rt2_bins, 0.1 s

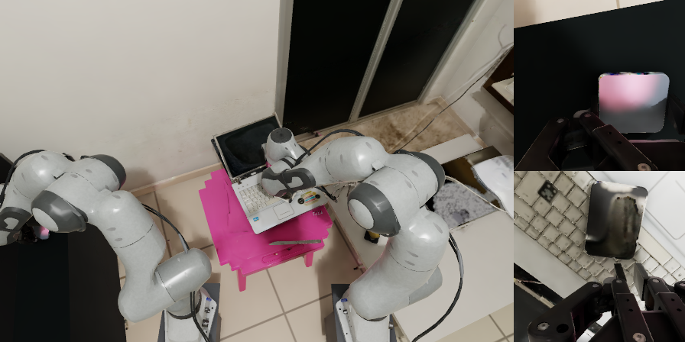R 444 -1 269, 4 3 -100, -93 38 -3, 16. L 235 887 274, 0 0 -100, -98 -19 0, 67. Camera -190 40 1388, 53 3 -85, 1 -100 -2

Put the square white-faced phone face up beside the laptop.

0 128 123 129 128 128 126 121 128 128 128 128 128 128 178
